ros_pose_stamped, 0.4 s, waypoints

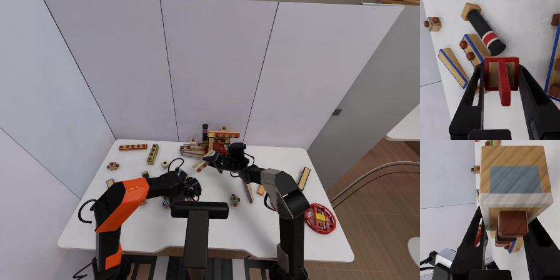R 407 -1 140, 38 85 -36, 0 -39 -92, 31. L 278 184 105, 56 50 -66, -20 -69 -70, 31. Camera -100 -13 808, 70 -1 -72, 3 -100 4
right_pose: {position: {x: 0.4066, y: -0.0007, z: 0.1402}, orientation: {x: -0.818, y: 0.106, z: -0.160, w: 0.543}}
right_gripper: {position: 0.0312}
left_pose: {position: {x: 0.2783, y: 0.1845, z: 0.1046}, orientation: {x: -0.887, y: 0.204, z: -0.240, w: 0.338}}
left_gripper: {position: 0.0308}

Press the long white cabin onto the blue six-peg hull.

right_pose: {position: {x: 0.4031, y: -0.1443, z: 0.1780}, orientation: {x: -0.860, y: 0.047, z: -0.314, w: 0.399}}
right_gripper: {position: 0.0000}
left_pose: {position: {x: 0.3039, y: 0.2462, z: 0.0980}, orientation: {x: -0.947, y: 0.007, z: -0.224, w: 0.230}}
left_gripper: {position: 0.0000}
